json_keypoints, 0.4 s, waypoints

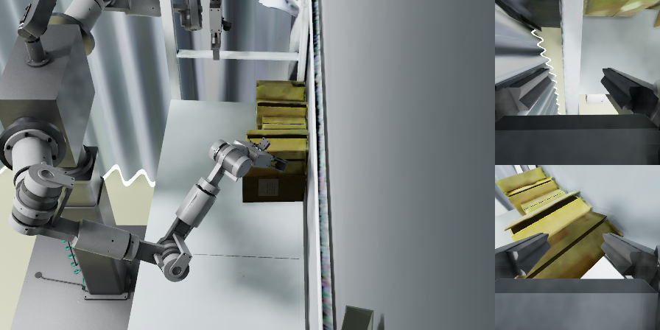R 596 -5 178, 46 56 -69, 77 -64 0, 74. L 398 465 223, -1 -3 -100, -1 -100 3, 74. Camera 521 -1312 1615, 0 66 -75, 100 1 0
{"right": {"points": [540.1, -72.6, 260.2, 559.6, 24.7, 177.9, 632.1, -35.5, 177.8]}, "left": {"points": [398.9, 468.8, 343.3, 397.2, 418.1, 224.8, 398.2, 512.2, 221.9]}}

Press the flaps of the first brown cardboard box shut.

{"right": {"points": [541.7, -65.1, 259.3, 560.8, 33.6, 178.6, 634.1, -25.5, 178.6]}, "left": {"points": [399.0, 468.7, 343.3, 397.2, 418.0, 224.7, 398.2, 512.2, 221.9]}}
